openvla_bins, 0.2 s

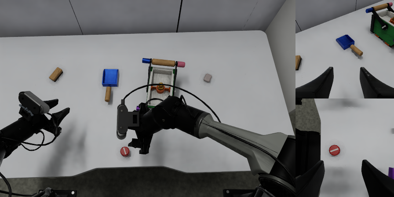R -47 109 726, -48 38 79, -3 -91 42, 57. L -275 27 750, 50 -41 76, 81 54 -24, 43. Camera 853, -1 -40 -92

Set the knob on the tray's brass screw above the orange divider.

125 144 141 128 126 126 146 128 128 128 128 128 128 110
